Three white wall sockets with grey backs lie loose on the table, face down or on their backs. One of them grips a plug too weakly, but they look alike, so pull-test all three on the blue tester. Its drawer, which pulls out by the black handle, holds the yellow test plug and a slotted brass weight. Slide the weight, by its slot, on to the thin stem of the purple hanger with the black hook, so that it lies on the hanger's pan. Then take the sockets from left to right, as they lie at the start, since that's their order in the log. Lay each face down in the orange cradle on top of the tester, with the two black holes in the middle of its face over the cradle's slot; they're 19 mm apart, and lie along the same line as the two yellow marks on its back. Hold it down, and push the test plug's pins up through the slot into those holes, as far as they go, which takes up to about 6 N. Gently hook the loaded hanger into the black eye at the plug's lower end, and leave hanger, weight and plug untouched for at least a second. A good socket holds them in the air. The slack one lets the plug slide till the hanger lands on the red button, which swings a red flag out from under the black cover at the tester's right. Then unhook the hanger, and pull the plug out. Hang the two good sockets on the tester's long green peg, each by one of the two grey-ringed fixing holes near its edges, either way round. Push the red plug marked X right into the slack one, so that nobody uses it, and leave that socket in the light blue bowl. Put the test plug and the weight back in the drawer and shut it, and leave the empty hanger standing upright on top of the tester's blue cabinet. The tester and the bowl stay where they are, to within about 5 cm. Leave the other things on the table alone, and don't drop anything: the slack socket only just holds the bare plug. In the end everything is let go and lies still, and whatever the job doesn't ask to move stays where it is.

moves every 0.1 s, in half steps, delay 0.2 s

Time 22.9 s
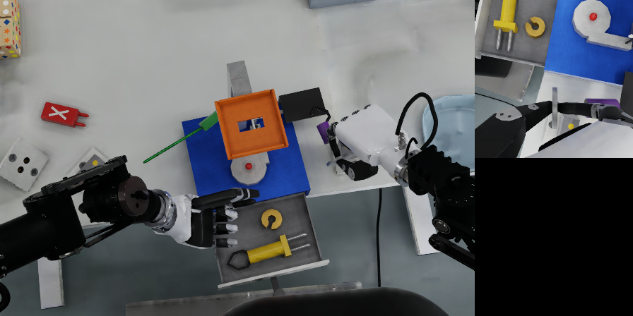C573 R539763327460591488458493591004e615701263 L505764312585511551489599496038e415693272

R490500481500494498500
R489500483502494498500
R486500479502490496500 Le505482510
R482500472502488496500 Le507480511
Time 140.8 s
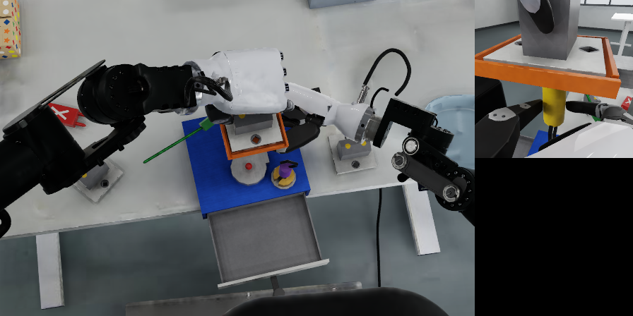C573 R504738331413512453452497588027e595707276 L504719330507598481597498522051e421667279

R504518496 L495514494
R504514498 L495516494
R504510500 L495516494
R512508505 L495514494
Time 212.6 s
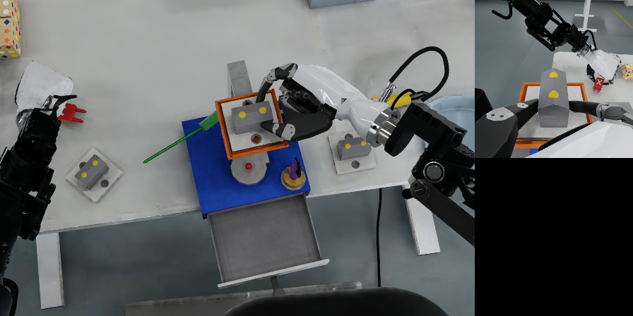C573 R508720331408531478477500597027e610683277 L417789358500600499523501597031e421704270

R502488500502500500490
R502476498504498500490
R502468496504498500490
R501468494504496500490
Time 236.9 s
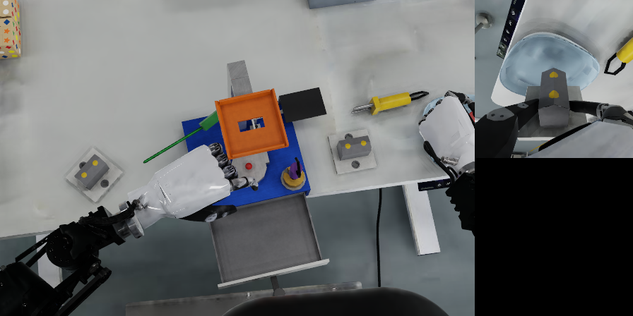C573 R590772343538587532440497580027e616685270 L501752309576562482562438547044e408714246

R510520505501504492490
R508518503501504494490
R504512502
R500512500
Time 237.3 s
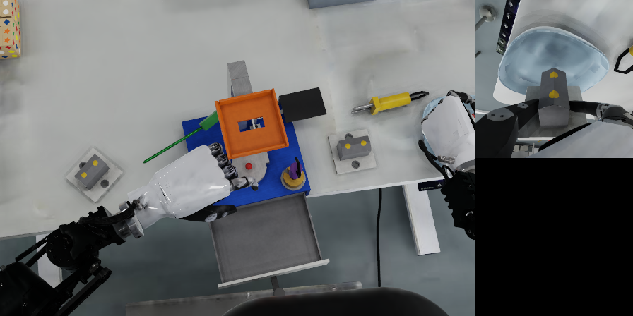C573 R593775344544584532443499582027e614688272 L501752309576562482562438547044e408714246

R500514500
R500516500
R498516498
R498514498
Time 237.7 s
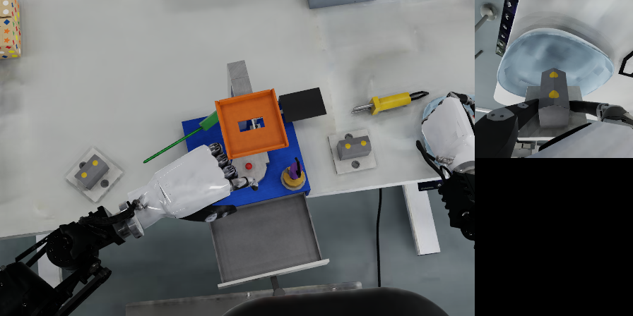C573 R593778344545584531443500582027e613690272 L501752309576562482562438547045e408714246

R498514498
R498510500
R498510500
R498510500
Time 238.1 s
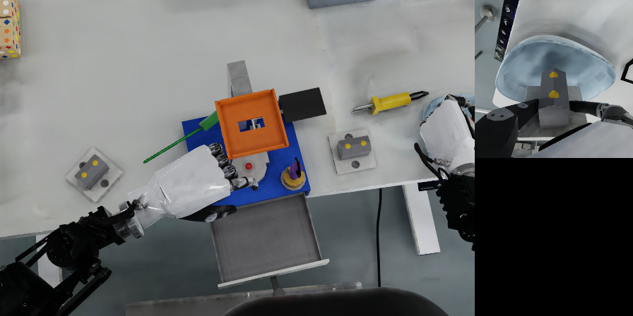C573 R593780344545584531443500582027e612692272 L501752309576562482562438547045e408714246

R498510500
R498510500
R498512500
R498512498
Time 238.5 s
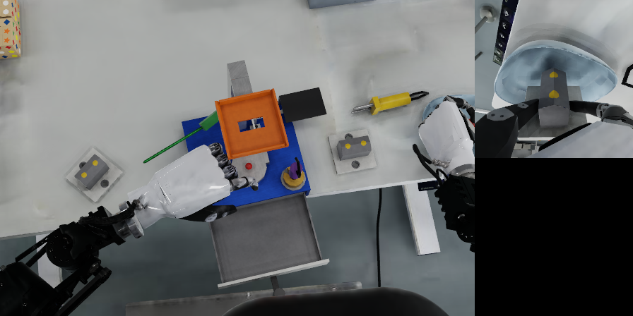C573 R593781344545584531443500582027e611693272 L501752309576562482562438547045e408714246

R498512498
R500510500
R500510500
R498508498
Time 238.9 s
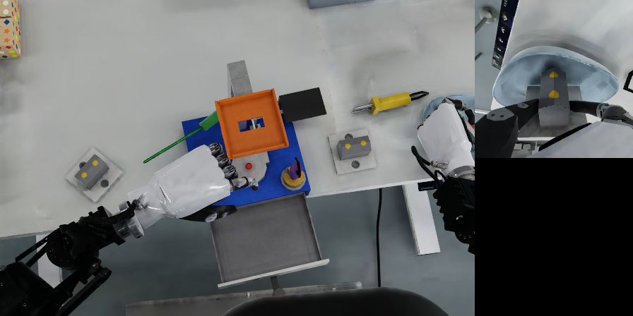C573 R593783344545584531443500582027e611694273 L501752309576562482562438547045e408714246

R498506498
hold
hold
hold
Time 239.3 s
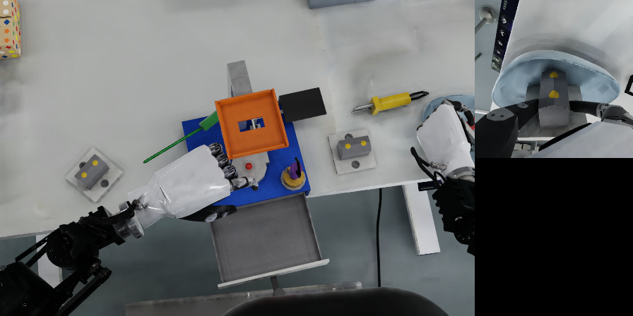C573 R593784344545584531443500582027e610695273 L501752309576562482562438547045e407714245

hold
R498500500500498500523 L488504495500500504523
R498500500500498500523 L479508492499498508523
R500500500500500500513 L473512490497496510513
L473512488495496510500
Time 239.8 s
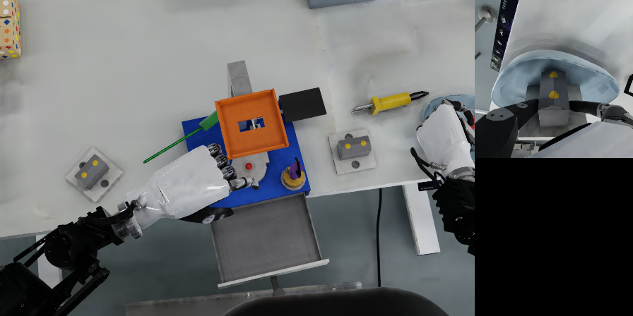C573 R593784344544584532443500582033e610695273 L500752308575564482563439548059e407713245

L473512488497496510500
L473512488497496510500
L473512488495496510500
L477512490497498508500
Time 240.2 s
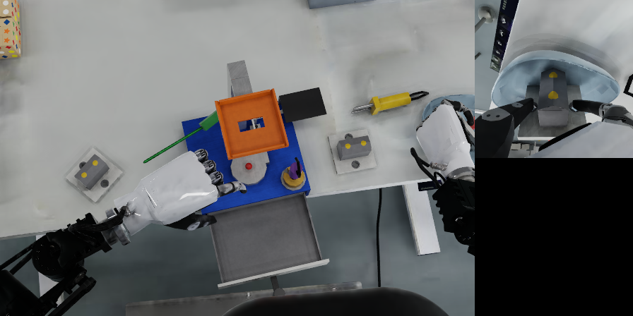C573 R593784344544584532443500582039e610695273 L495754307571568483566444551064e403710242

L477512490497498508500
L473512490497496510500
L471512491497496510500
L473512492497496510500
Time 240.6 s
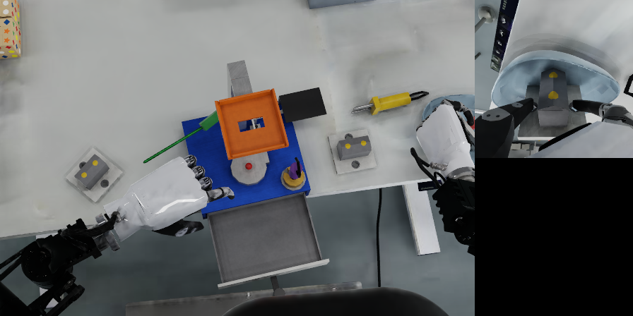C573 R593784344544584532443500582039e610695273 L490756305567572483568449553064e400707240

L473512492497494510500
L473512490497496510500
L473512490497496510500
L475510492497496508500
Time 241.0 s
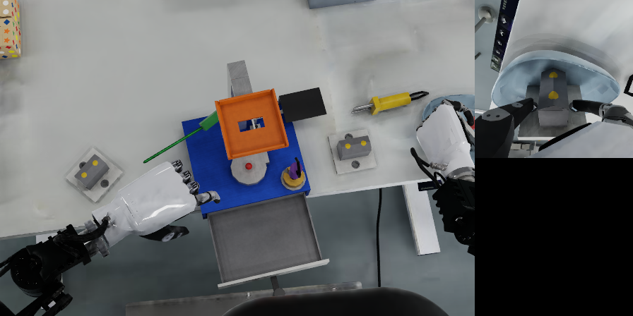C573 R593784344544584532443500582039e610695273 L484758303563576484569455557064e397704238

R498494498 L474510494497496508500
R496488498 L472512496497494508500
R496482500 L470510497497494510500
R496480502 L470510497497494510500e488478497
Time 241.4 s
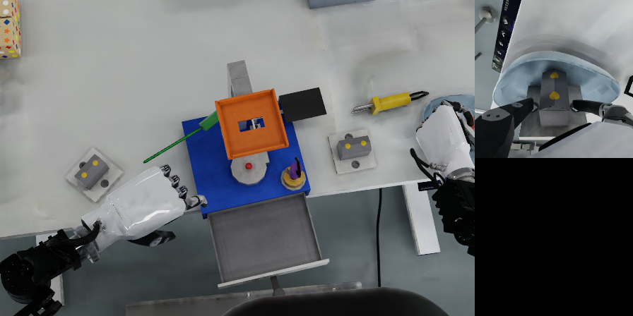C573 R593784343545584531443500582039e610695273 L479760302559579484570459559064e395701236

R496480502 L470510499499494508500
R496480500 L472508498499494508500
R498482500 L472508498499494508500
R498482502 L474510496497494508500
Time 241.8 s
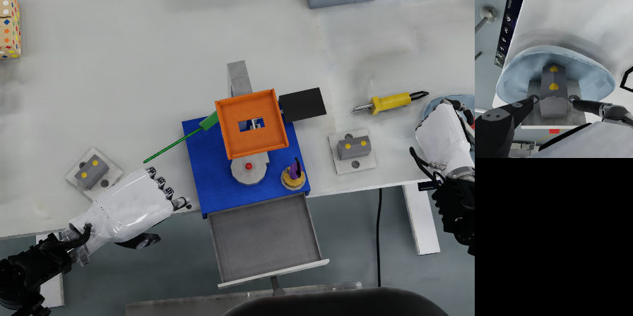C573 R592780343545584531443500582039e612692272 L473762302554583486569465563064e393698235

R493486509498502504500 L474510502497494508500
R489490515497504508500 L473510506499494508500
R488490519497504508500 L471510508499494508500
R486492517497504508500 L471510508499494508500
